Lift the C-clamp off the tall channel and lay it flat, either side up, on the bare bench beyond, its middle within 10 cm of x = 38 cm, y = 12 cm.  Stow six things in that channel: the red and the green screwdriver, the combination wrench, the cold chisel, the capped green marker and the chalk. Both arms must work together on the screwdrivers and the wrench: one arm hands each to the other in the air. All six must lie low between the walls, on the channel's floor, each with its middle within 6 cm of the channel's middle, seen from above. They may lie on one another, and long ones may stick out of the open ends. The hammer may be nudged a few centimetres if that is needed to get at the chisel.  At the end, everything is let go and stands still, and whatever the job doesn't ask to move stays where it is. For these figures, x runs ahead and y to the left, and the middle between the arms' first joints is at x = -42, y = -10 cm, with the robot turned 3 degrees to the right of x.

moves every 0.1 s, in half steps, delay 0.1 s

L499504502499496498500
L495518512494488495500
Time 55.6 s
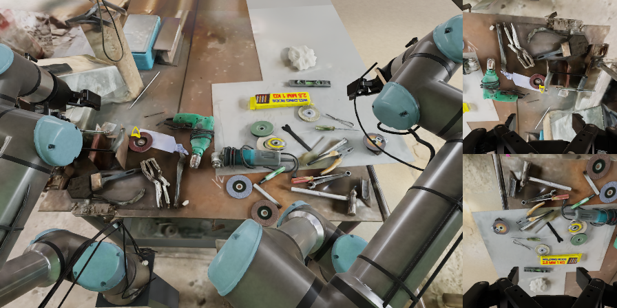C556 R589637388499588547400500498087 L395640383499589546400501497088

L487538527491472490500
L477564542483454484500
L467590558477434478500
L453616568473418472500
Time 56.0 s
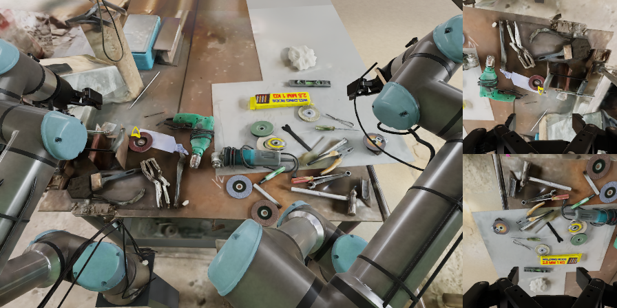C556 R589637388499588547400500498087 L394644386498590543401504487088

L440642572468402470500
L427662571466390468500
L415680564464382469500
L408692556464378471500
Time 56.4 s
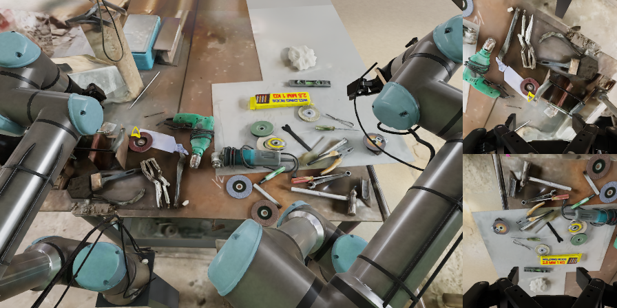C556 R589637388499588547400500498087 L388659394496595530414512451088

L402696543465376473500
L402694528466380477500
L406684515469388480500
L414664504472400483500
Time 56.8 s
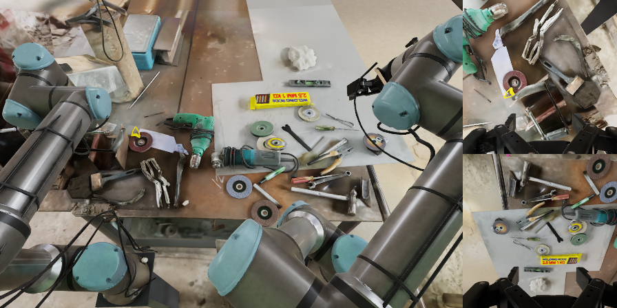C556 R589637388499588547400500498087 L377682400496599513450510414088

L429638498475418486500
L446602495483440490500
L465568495488460493500
L480540495493476496500
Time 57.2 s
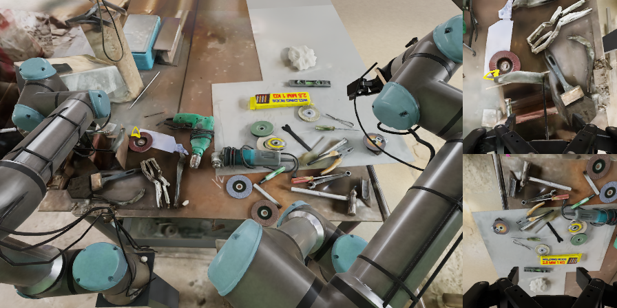C556 R589637388499588547400500498087 L368699400499600502485502401088

L489522497496488499500
L496510499498494499500
L498506499
hold
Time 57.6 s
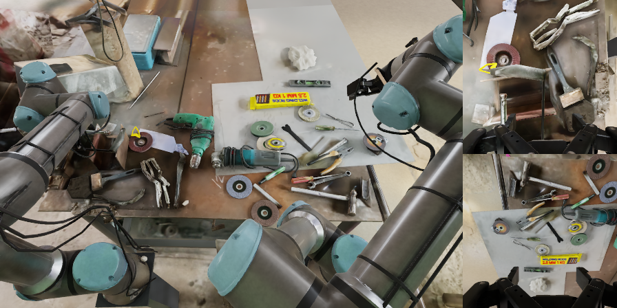C556 R589637388499588547400500498087 L366703400500600500492500400088

hold
hold
hold
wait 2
L500510500501500502460
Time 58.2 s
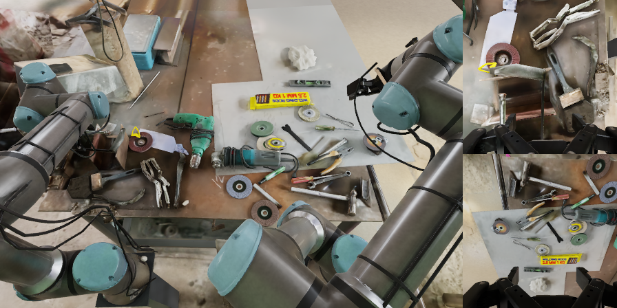C556 R589637388499588547400500498087 L366703400501600499492500400088

L500522500501500502460
L500534500500500500460
L500544500
L500548500500500500460
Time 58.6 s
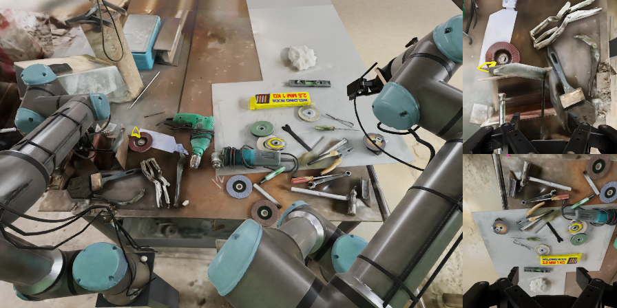C556 R589637388499588547400500498087 L366705400500600500493500400070

L499550498500500500460
L499552498500500500474
L499552498500498500475
L499542498500498500483
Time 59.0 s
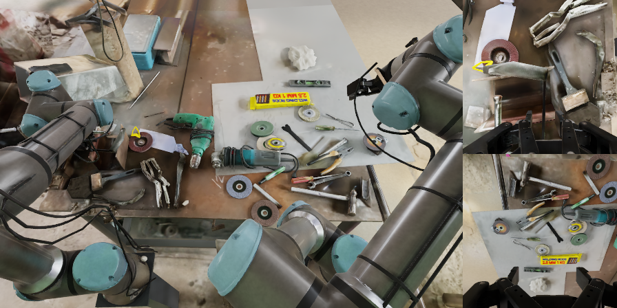C556 R589637388499588547400500498087 L366711400500600500493500400034

L499532498
L499522498
L499522498
L499524498
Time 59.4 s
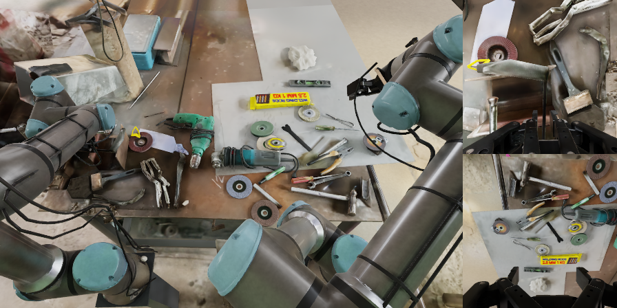C556 R589637388499588547400500498087 L366715400500600500493500400023

L499522498
L499520498
L501514498500500500478
L501510498500500500478
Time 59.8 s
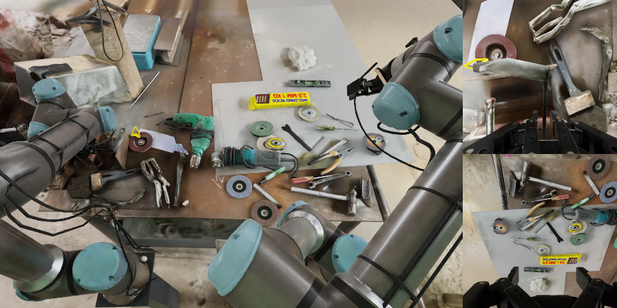C556 R589637388499588547400500498087 L366717400500600500493500400023

L502506499500500500478
L502504499
L500502500500500500489
L500502500498500501493
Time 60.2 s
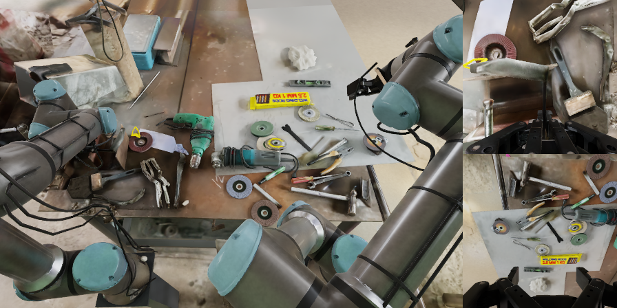C556 R589637388499588547400500498087 L366718400500600500493500400007

L499490498498500501493
L499478498498500501493
L528446481
L556412469
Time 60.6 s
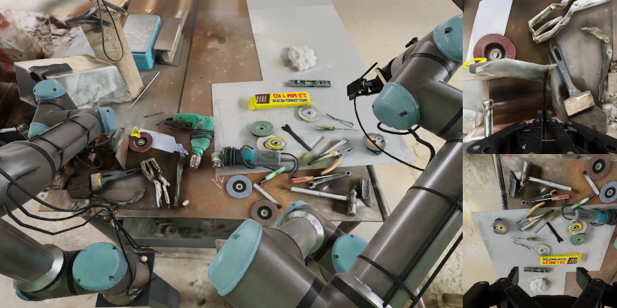C556 R589637388499588547400500498087 L366718399500600499494499400007

L553418474
L544436479
L526460488
L513478494
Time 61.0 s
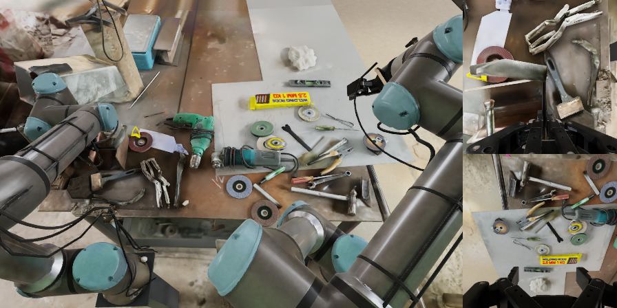C556 R589637388499588547400500498087 L371709396500600499494499400007

L506488498
L504492499
L502494499
L500496500
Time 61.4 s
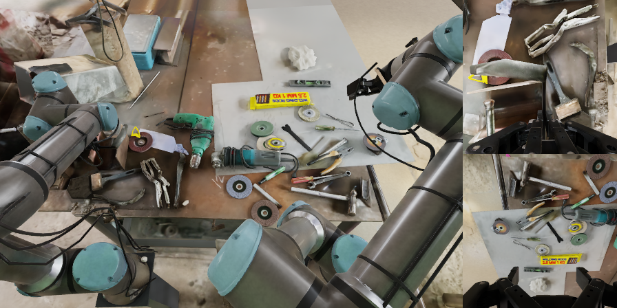C556 R589637388499588547400500498087 L372708396500600499494499400007

hold
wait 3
L504500513
L519498544500494500493
L543494592500484500493
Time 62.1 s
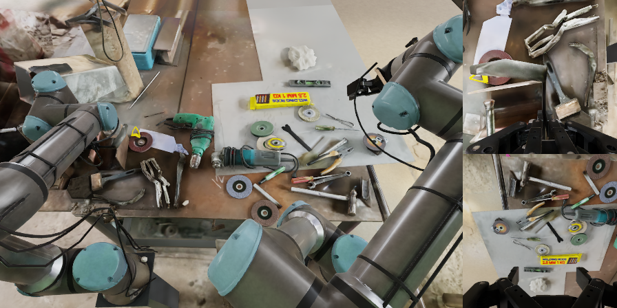C556 R589637388499588547400500498087 L373707396500600499493499400007

L577494644500474500493
L611498691500466500493
L649506726500458500493
L626508682500466500493
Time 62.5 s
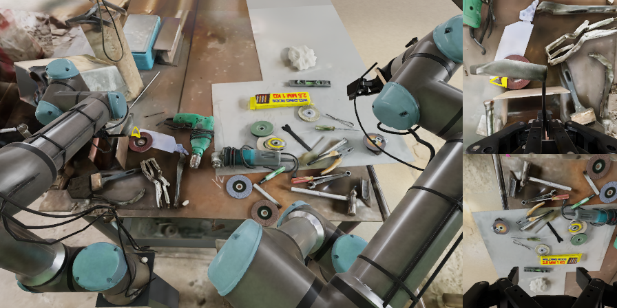C556 R589637388499588547400500498087 L380706411500600500503500400007

L649518692500462500493
L670528690500462500493
L639526649500470500493
L656534650500468500493
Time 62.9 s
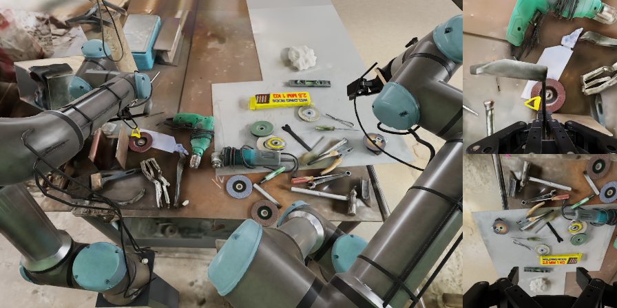C556 R589637388499588547400500498087 L395707432500600500516500401007

L659540639500468500493
L656542628500470500493
L631538601500474500493
L592528567500482500493
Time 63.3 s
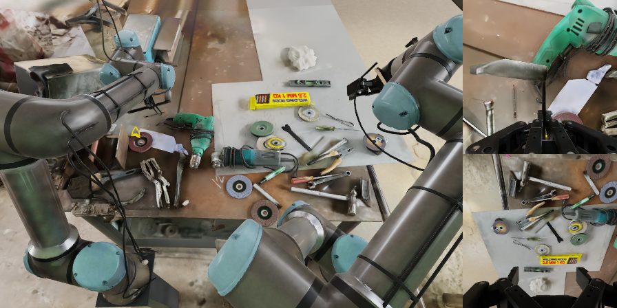C556 R589637388499588547400500498087 L416712452500600500531500405007

L557518540500490500493
L531510520
L515506510
L507504504
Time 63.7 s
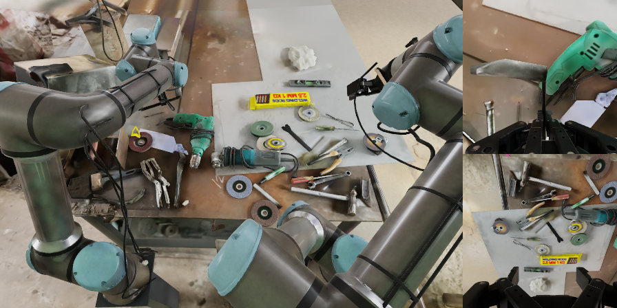C556 R589637388499588547400500498087 L424714458500600500536500407007

L504504501
hold
hold
hold
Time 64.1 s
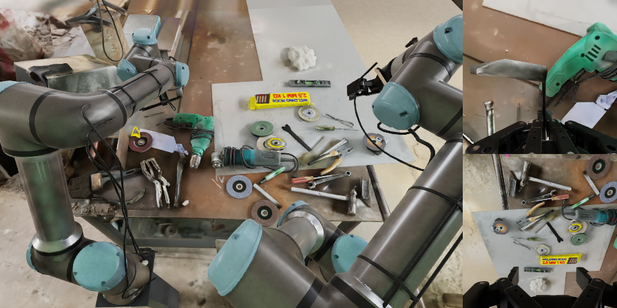C556 R589637388499588547400500498087 L425715458500600500536500407007

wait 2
L504506515500498500493
L517522551500496500493
L535546600500492500493
L554574643500490500493
L565598667500488500493
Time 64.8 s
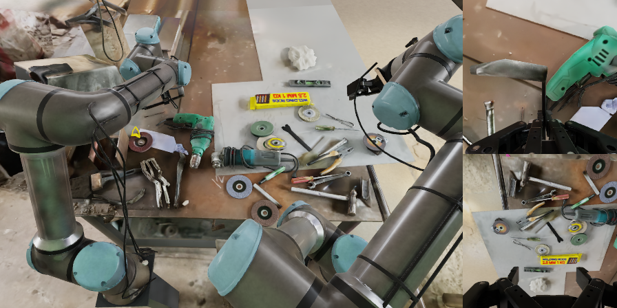C556 R589637388499588547400500498087 L427717464500600500538500407007

L566608664500486500493
L554598634500488500493
L537572591500492500493
L522546554
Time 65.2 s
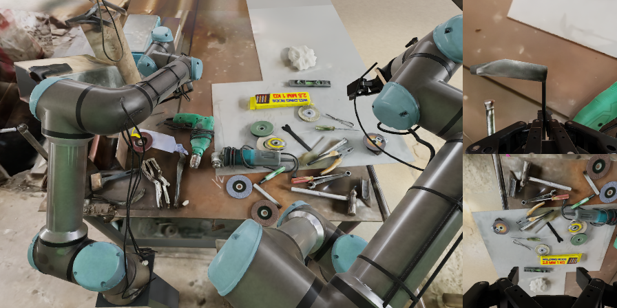C556 R589637388499588547400500498087 L434728481500600500542500409007

L512524528
L506510513
L502504506
hold
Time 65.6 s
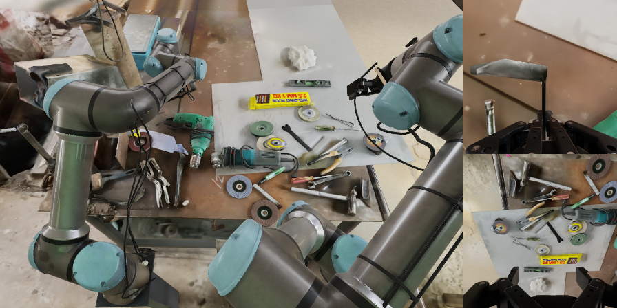C556 R589637388499588547400500498087 L436733487500600500544500410008

hold
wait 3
L499510498
L499522498
L499532498
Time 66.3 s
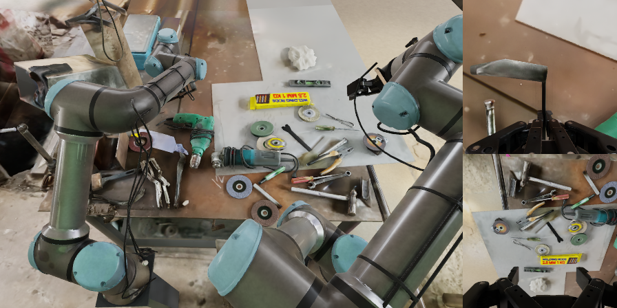C556 R589637388499588547400500498087 L437734488500600500544500410008

L500542500
L499546498
L500544500
L500536500
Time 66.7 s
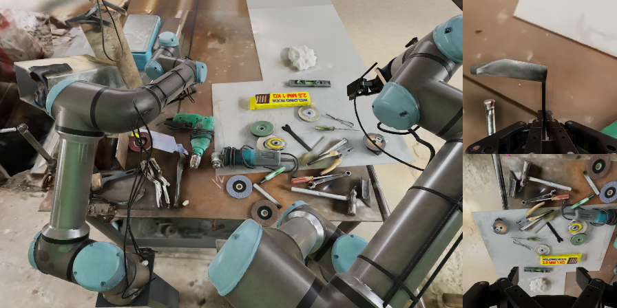C556 R589637388499588547400500498087 L437738488500600500544500410008

L500528500
L500520500498500501520
L499516498498500501520
L499512498498500501520
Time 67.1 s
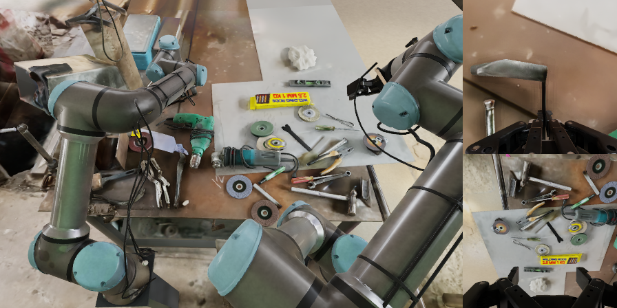C556 R589637388499588547400500498087 L437740488500600500544500410008

L500508500500500500520
L500506500500500500513
L500506500
L500498500
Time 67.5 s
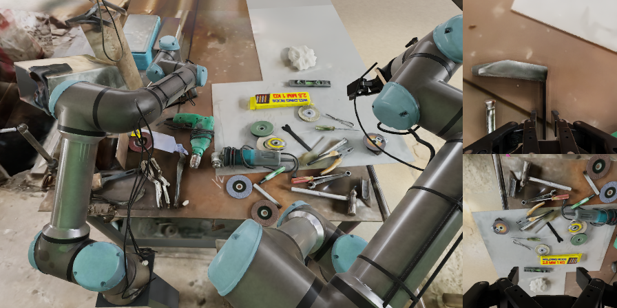C556 R589637388499588547400500498087 L437741488500600500544500410027

L499490498
L499470498
L499450498
L500416500500500500511
L501390502500500500511
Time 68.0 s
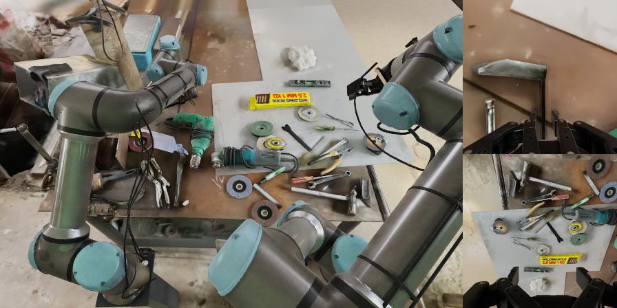C556 R589637388499588547400500498087 L436740487500600499544499410028

L501406502500500500511
L501430502502500499511
L501454502
L501474502
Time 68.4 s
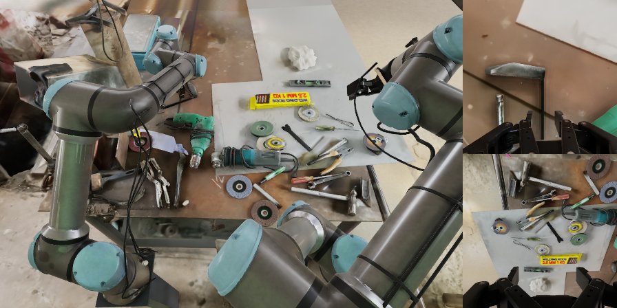C556 R589637388499588547400500498087 L436730487500600499544499410039

L501482502
L501488502
L501490502
L500494500
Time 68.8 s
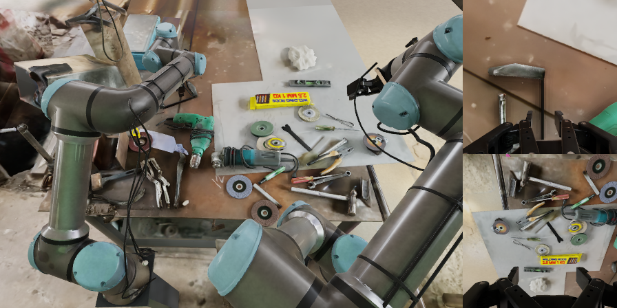C556 R589637388499588547400500498087 L436728487500600500544500410039

hold
hold
hold
hold
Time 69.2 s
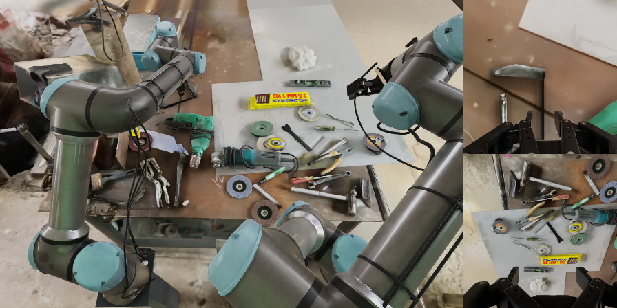C556 R589637388499588547400500498087 L436726488500600500544500410039

L500504500
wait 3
L507500494
L521492479
L545480456498502501500
L572464425
L597448391500506500500
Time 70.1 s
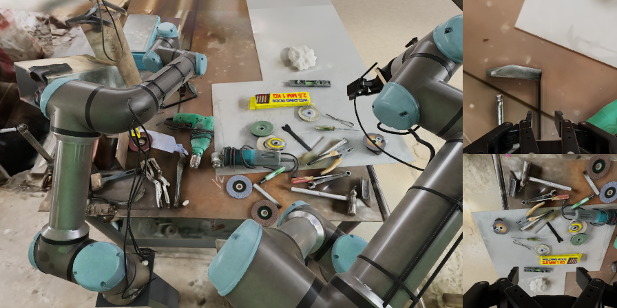C556 R589637388499588547400500498087 L439726485500600500544500410039

L617440351500506500500
L630434315500508500500
L632434279500508500500
L600448319500506500500
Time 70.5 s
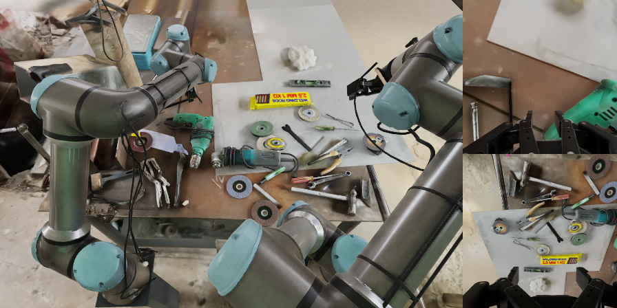C556 R589637388499588547400500498087 L450721472500600499542500409039

L591454297502508499500
L580462273502508499500
L571468236502510499500
L552478283500508500500
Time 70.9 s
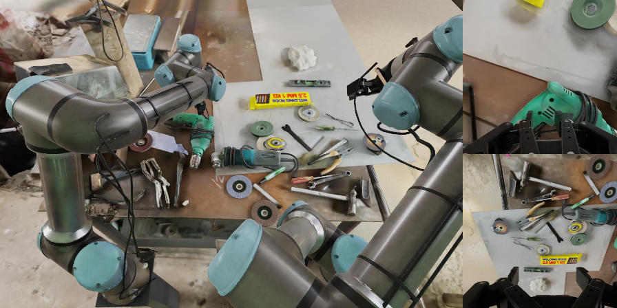C556 R589637388499588547400500498087 L464714444500600500539500408039

L534488265500508500500
L514500254500508500500
L497514232500510500500
L490516286499508498500
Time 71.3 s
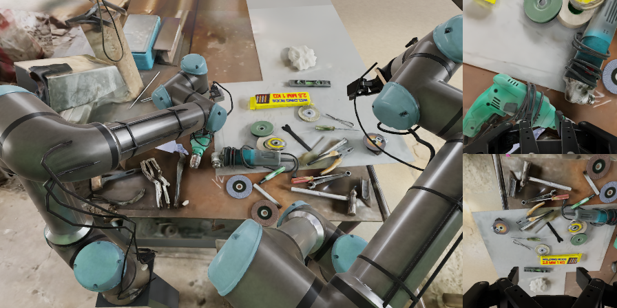C556 R589637388499588547400500498087 L469712420500600500536500407039

L473528283499508498500
L458540289499508498500
L442552286500508500500
L431560291500508500500
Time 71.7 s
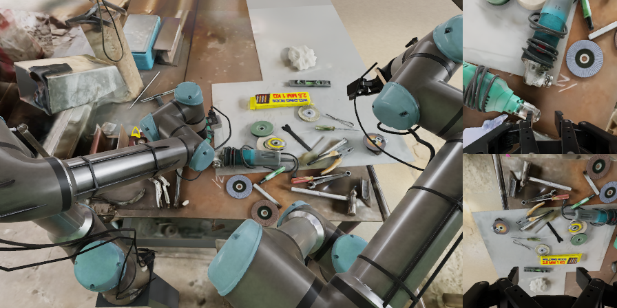C556 R589637388499588547400500498087 L467715388500600499532499405039

L426566311500508500500
L427564340500506500500
L437558375
L452544412
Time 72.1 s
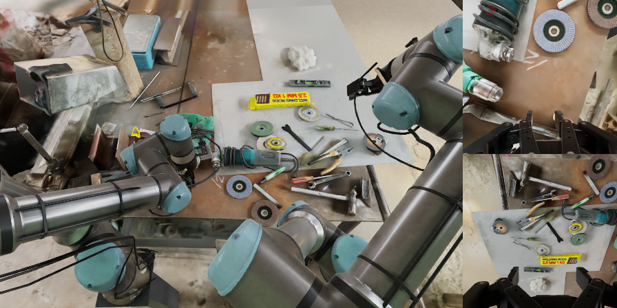C556 R589637388499588547400500498087 L460721367500600499529499404039

L467530445
L480518468
L491508484
L495504491
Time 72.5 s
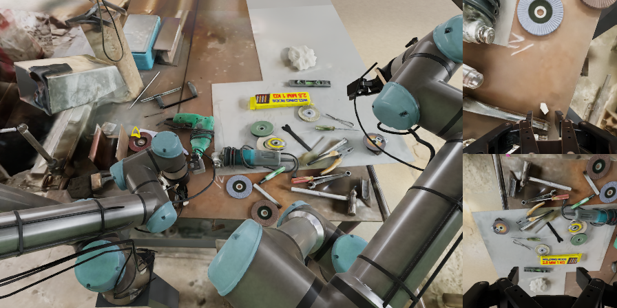C556 R589637388499588547400500498087 L454726357500600499528499404039

L499502496
hold
hold
hold
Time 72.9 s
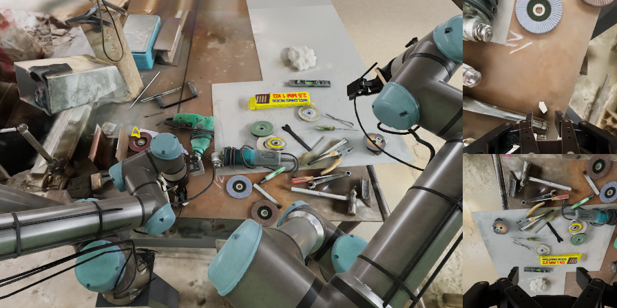C556 R589637388499588547400500498087 L454727356500600499528499404039

hold
L500510500
L499522498
L499534498
L498544499
L498548499
L497550497
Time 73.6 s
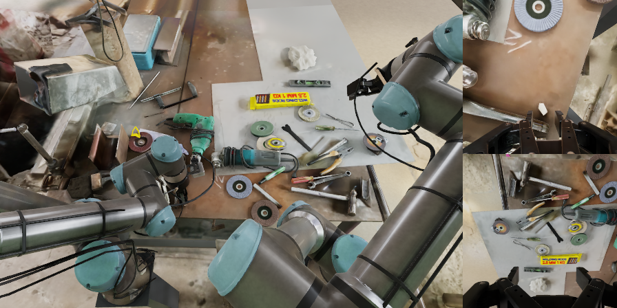C556 R589637388499588547400500498087 L454730356500600500528500404039

L497550497
L497550497
L499542498
L499530498
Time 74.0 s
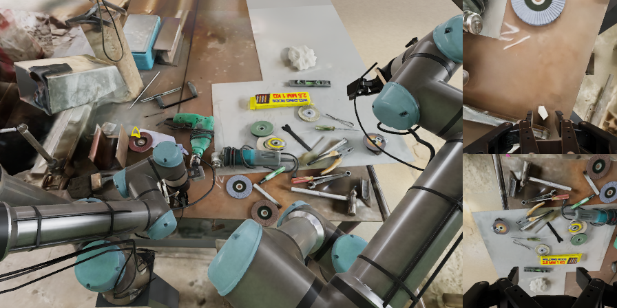C556 R589637388499588547400500498087 L454735356500600500528500404039

L499518498
L500518500
L500520500
L500520500
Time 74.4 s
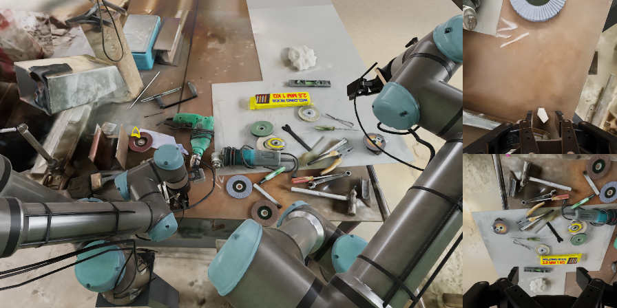C556 R589637388499588547400500498087 L454739356500600500528499404039

L498518501
L498514501500502500462
L498510501500502500462
L498506501500502500462
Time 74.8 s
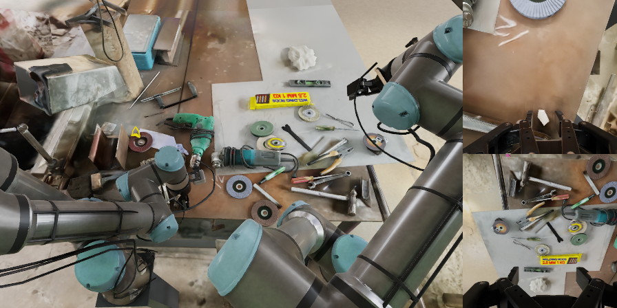C556 R589637388499588547400500498087 L454741356500600500528500404039

hold
L500502500500500500473
L498502501500500500483
L498496501500500500483
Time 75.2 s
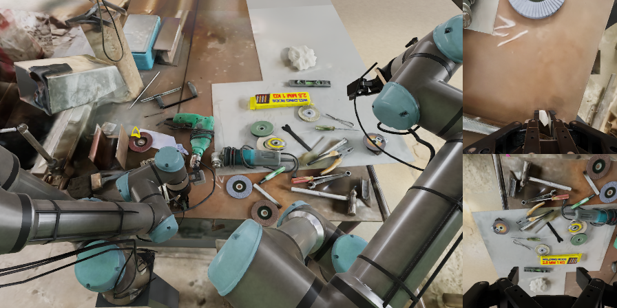C556 R589637388499588547400500498087 L454741356501600500527500404018

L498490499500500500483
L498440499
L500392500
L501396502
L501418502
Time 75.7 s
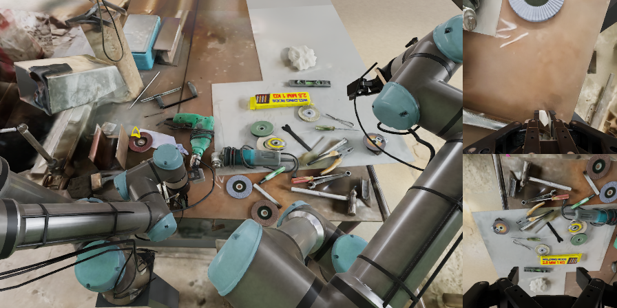C556 R589637388499588547400500498087 L453738355500600500527500404018

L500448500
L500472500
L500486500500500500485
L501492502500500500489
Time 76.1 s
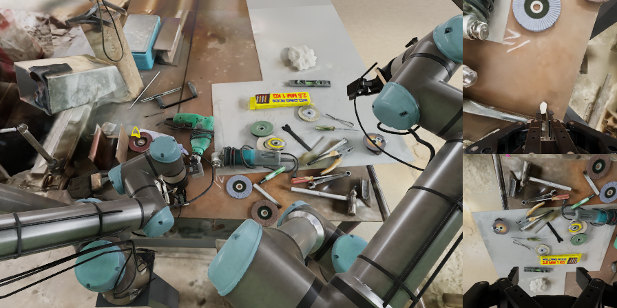C556 R589637388499588547400500498087 L453729355501600500527500404010

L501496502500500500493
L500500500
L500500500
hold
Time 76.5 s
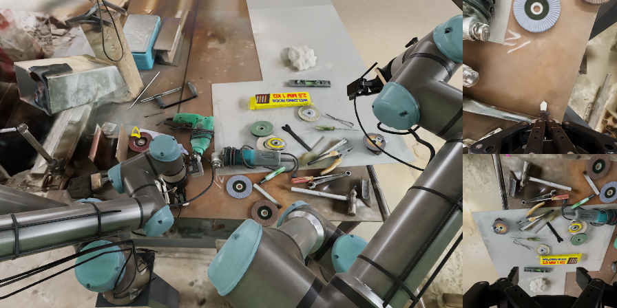C556 R589637388499588547400500498087 L453728355501600500527500404000

hold
L500504500500500500528
L500506500500500500528
L499508498500502500528
L499510498500502500528
